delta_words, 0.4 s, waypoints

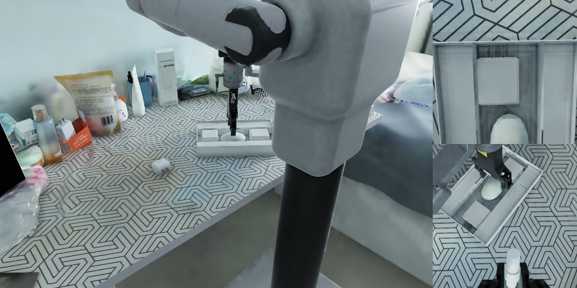R 185 379 1162, -44 83 -35, -63 0 78, 16. L 50 553 1004, -1 100 0, 6 0 -100, 56. Camera 613, 0 52 85, 100 0 0

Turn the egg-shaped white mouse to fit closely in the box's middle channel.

R right 0 close 15 L right 4 down 12 tipaway 0 close 1
